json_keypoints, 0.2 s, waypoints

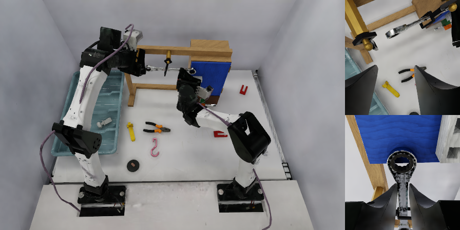R 475 -60 286, 98 -22 3, 4 4 -100, 19. L 434 134 347, 64 -45 -62, -50 -86 11, 59. Camera -167 10 942, 53 -2 -85, -2 -100 1
{"right": {"points": [358.2, -33.4, 282.2, 474.4, -60.6, 305.2, 475.9, -59.0, 266.5]}, "left": {"points": [357.1, 187.3, 421.3, 414.5, 99.5, 350.8, 453.9, 167.9, 342.3]}}

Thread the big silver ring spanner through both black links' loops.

{"right": {"points": [358.4, -24.5, 277.5, 475.4, -50.8, 288.5, 475.7, -50.4, 268.5]}, "left": {"points": [357.1, 187.4, 421.3, 414.2, 99.1, 350.9, 454.1, 168.4, 342.3]}}
